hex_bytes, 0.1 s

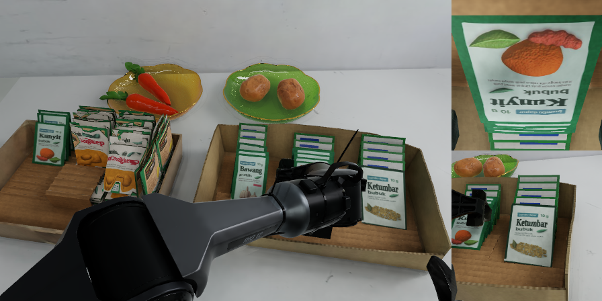R 301 390 174, -7 27 96, 100 8 6, 100. L 156 475 393, 13 68 73, -98 0 18, 88. Camera 530, -2 72 70, 100 2 0

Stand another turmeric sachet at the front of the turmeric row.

8008008008008008000007E47FB7A08008008001AD
